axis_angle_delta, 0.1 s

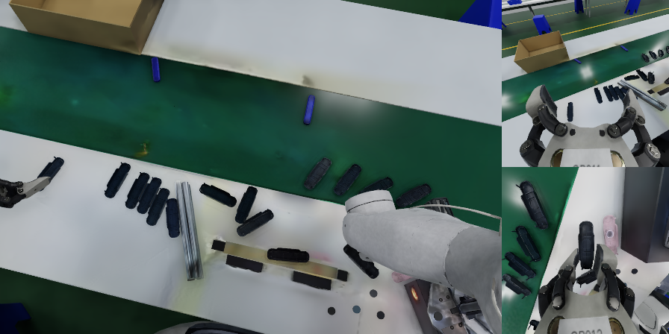R 407 -272 52, 18 -42 -89, -91 -41 0, 27. L 357 440 249, 89 -37 -26, -39 -92 -1, 126. Camera 135 -21 975, 37 9 -92, 23 -97 0

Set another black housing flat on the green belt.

right position: 3.3 -0.2 0.0; rotation: 0.00 -0.06 1.00 8.0; gripper: 1.2
